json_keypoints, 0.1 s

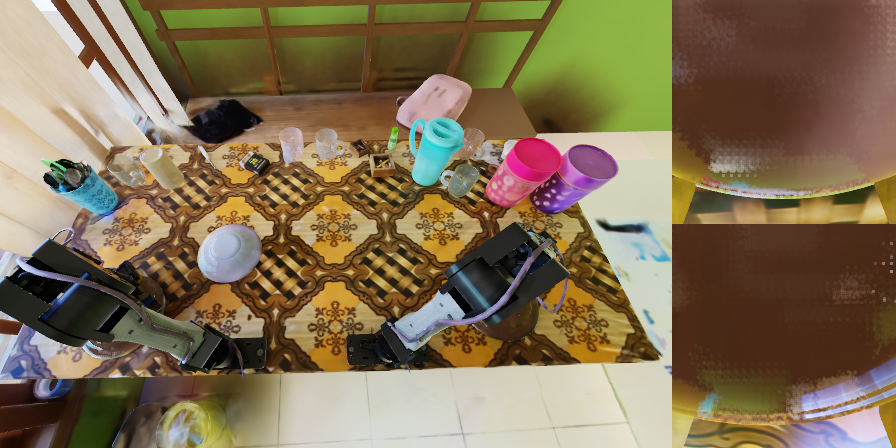R 172 -460 20, 10 9 -99, -72 70 -1, 94. L 159 439 21, 9 -7 -99, 73 69 1, 94. Camera -63 -72 782, 48 -1 -87, -3 -100 0
{"right": {"points": [160.0, -470.3, 138.9, 213.4, -499.9, 20.8, 131.4, -420.2, 19.1]}, "left": {"points": [147.8, 447.9, 140.1, 200.2, 478.3, 21.8, 117.2, 399.6, 20.1]}}

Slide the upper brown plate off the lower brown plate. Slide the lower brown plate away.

{"right": {"points": [134.9, -489.8, 135.8, 184.0, -520.8, 16.2, 99.0, -444.2, 16.2]}, "left": {"points": [127.4, 469.3, 135.3, 175.8, 500.7, 15.5, 90.6, 424.3, 15.7]}}
